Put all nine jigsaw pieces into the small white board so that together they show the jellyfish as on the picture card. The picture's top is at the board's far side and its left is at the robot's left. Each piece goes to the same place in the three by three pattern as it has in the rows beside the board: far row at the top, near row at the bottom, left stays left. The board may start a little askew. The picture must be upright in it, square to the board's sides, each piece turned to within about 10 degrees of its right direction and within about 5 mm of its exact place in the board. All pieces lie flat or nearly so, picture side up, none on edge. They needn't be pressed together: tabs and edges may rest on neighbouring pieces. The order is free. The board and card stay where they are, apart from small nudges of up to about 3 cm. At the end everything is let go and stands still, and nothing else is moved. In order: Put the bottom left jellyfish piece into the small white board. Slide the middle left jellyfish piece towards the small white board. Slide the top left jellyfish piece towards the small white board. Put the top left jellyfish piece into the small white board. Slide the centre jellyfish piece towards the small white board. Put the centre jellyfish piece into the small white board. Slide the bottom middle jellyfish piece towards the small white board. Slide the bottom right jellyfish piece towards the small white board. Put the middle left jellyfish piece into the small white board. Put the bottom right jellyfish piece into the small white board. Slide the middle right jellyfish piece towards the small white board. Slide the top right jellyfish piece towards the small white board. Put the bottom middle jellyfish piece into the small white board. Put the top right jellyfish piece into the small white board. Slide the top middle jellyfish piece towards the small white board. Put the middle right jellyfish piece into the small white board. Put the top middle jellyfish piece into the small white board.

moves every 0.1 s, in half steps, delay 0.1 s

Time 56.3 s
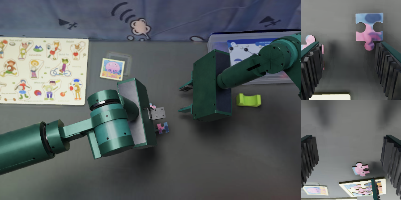C574 R523666299458591501496500400067e598599245 L506671283526596510519505402045e422594244

R508484501500498500513 L541510479498502500500
R502492500 L519512495494500501500
L511508504
L505506503
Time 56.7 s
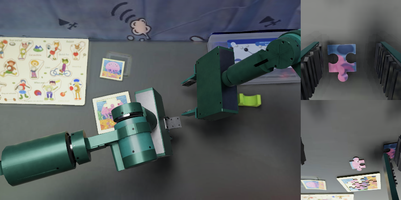C574 R524664299459591500498500400080e599599245 L511674280526596508518503402045e429592243

hold
hold
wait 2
L499504504496500499500
L497510507496496499500
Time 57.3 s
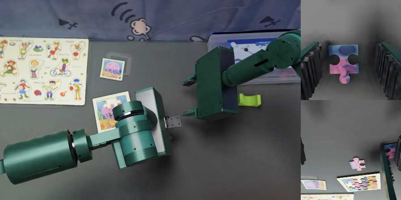C574 R524664299459591500498499400080e599599245 L511674280527596506518502402045e430591243

L495510507496494501500
L497512507496496501500
L499508506498498498493
L500506502500498500493e496494513
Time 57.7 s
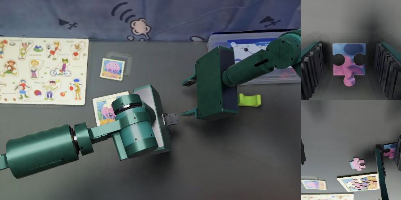C574 R524664299459591500498499400080e599599245 L511676282527596505521499402042e430590245

L500506500500500500482e496494513
L500504500500500500484
L500500498500500500492
L500494500
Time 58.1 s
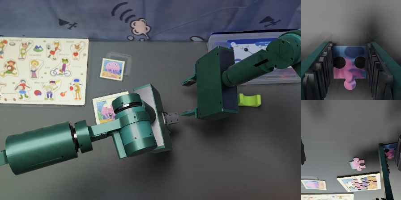C574 R524664299459591500498499400080e599599245 L511676282527596505521500402029e430589246

L496478501
L492462503
L470472513500500500506
L450488520
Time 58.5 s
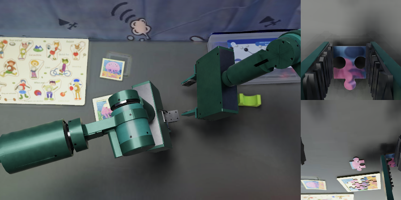C574 R524664299459591500498499400080e599599245 L509670283528596506521500402029e425591247

L420500533502498502500
L401502542
L399504540
L411502536502498502500
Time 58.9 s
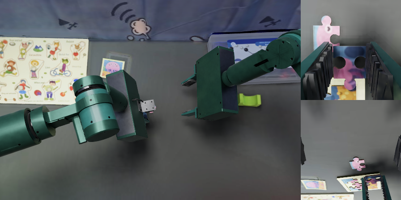C574 R524664299459591500498499400080e599599245 L491670291527596507521501402029e412594249

L437506526e456514493
L460512516e476512488
L484514504
L496512501
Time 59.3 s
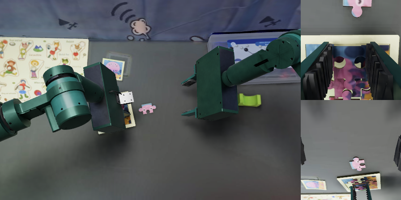C574 R524664299459591500498499400080e599599245 L481672295526596508522502403029e405596249

L500506500
hold
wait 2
L502502502
L505504505
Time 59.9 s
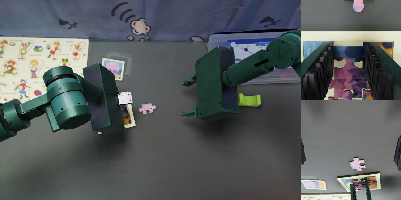C574 R524664299459591500498499400080e599599245 L481674294526596507522501403029e405596249

L505504507498500498500
L505504507
L505502503498500500514
L502500500498500500505
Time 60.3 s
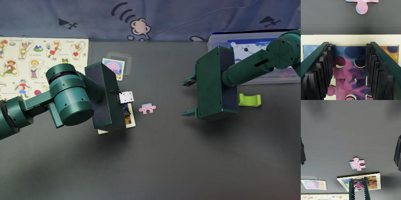C574 R524664299459591500498499400080e599599245 L482675295526596506522500402034e406596250

hold
hold
L500494502
L500486500
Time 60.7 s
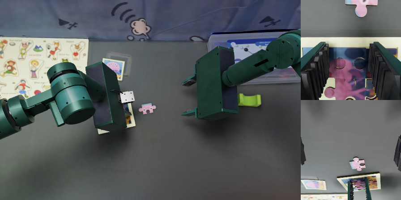C574 R524664299459591500498499400080e599599245 L483674295527596506522500402034e407595250

L512484500502500500500
L524484498504500499500
L550490496506504501510
L570498493508506501509
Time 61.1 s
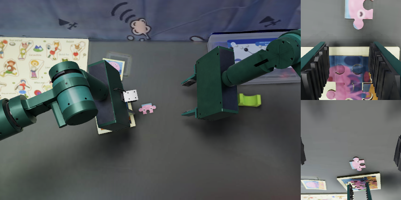C574 R524664299459591500498499400080e599599245 L487671295526596508521502402039e410594250

L562502498
L543508501500502500500
L521510503496502501500
L511510504496500499500
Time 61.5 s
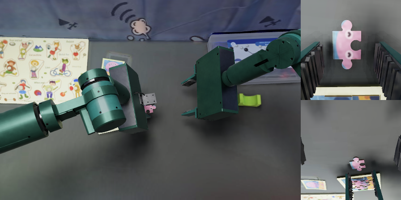C574 R524664299459591500498499400080e599599245 L497673295526596508519503402044e418592251

L503506504
Le499494508
Le497494509
hold
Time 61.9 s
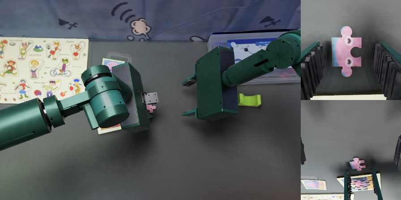C574 R524664299459591500498499400080e599599245 L498674295527596507519502402044e420590252

hold
hold
L502506502498500500500
L505510503496500501500
L507510505
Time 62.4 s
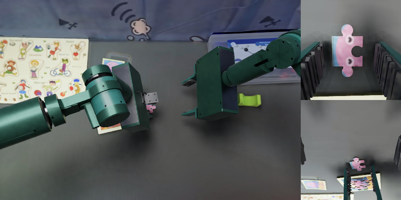C574 R524664299459591500498499400080e599599245 L498675295526596506519501402044e421589252

L507510505496500499500
L505508503496500499495
L502506502500500500495
L500506500500500500482
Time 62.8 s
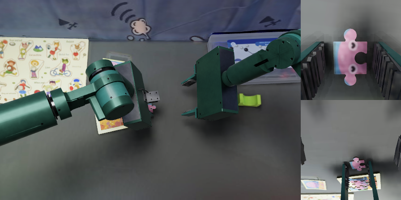C574 R524664299459591500498499400080e599599245 L499676297527596505519499402040e423587254

L500504500500500500484e498492510
L500498500500500500492e496492511
L500496500
L496478499
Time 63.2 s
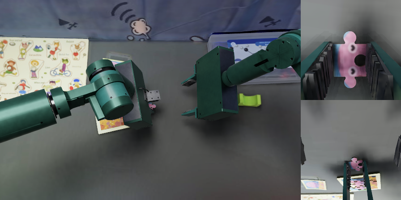C574 R524664299459591500498499400080e599599245 L499676297527596505519500402029e421587255

L490462502
L457472507502498500506
L427488511
L395502512503496504500
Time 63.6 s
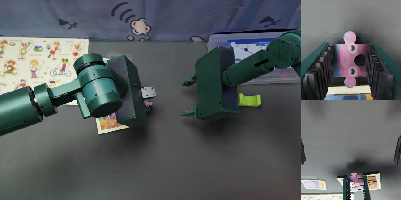C574 R524664299459591500498499400080e599599245 L491670298528596506520500402029e412590255

L385502516504496501500
L409510512e430528479
L442514507500498502500e464522477
L476514500
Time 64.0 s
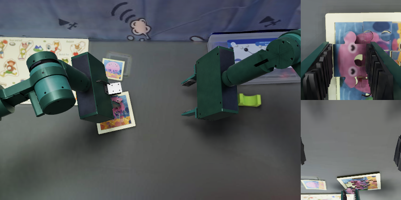C574 R524664299459591500498499400080e599599245 L473672301527596508522502402029e398594253

L492512499
L500506500
hold
hold
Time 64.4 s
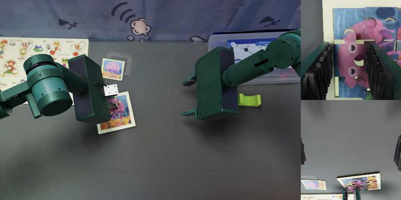C574 R524664299459591500498499400080e599599245 L472673300526596508522502402029e397595252

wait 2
L500502502
L503504504498500498500
L503504506
L503504508498500500500
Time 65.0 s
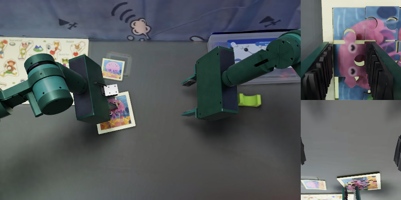C574 R524664299459591500498499400080e599599245 L472674301527596507522501402029e398595252

L503502504498500500514
L502500502498500500505
hold
hold
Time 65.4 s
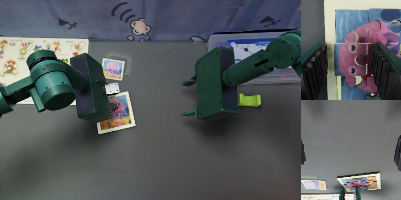C574 R524664299459591500498499400080e599599245 L473674301526596506522500402034e399594253

L500494500
L500488500
L501474496
L503462493
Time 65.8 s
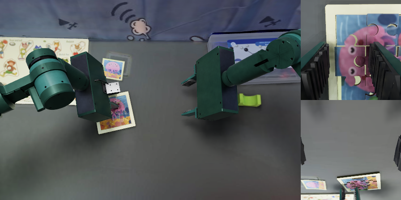C574 R524664299459591500498499400080e599599245 L473671301527596506522500402034e399594254

L506456485499500504540
L508456476499500506540
L512456474499500504538e517504491
L512458474499500504526e521504491
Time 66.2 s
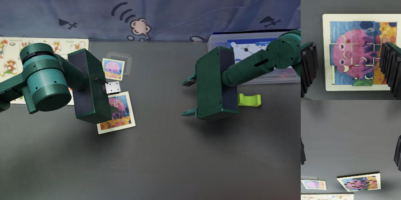C574 R524664299459591500498499400080e599599245 L475662297524597505521500402066e399594254

L511470480499500504515
L506480489
L501492496
hold
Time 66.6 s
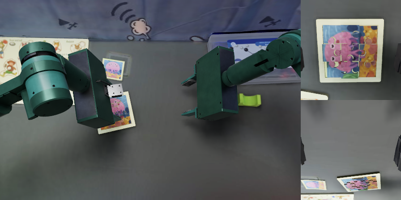C574 R524664299459591500498499400080e599599245 L476657294522597504522499402081e402594253

hold
hold
hold
hold
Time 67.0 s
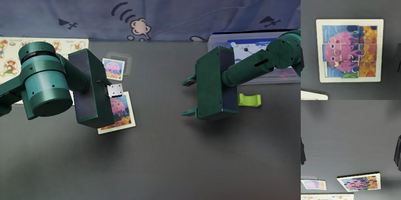C574 R524664299459591500498499400080e599599245 L476657294522597504522499402081e402594253

hold
hold
hold
hold
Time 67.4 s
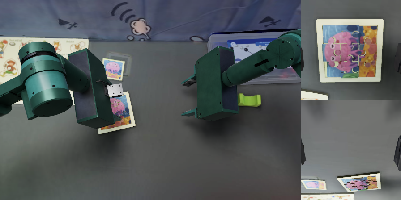C574 R524664299459591500498499400080e599599245 L476657294522597504522499402081e402594253

hold
hold
hold
hold
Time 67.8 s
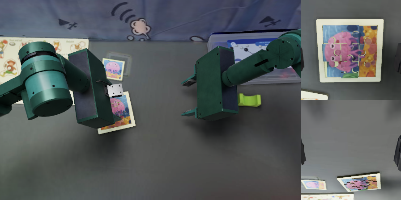C574 R524664299459591500498499400080e599599245 L476657294522597504522499402081e402594253

done
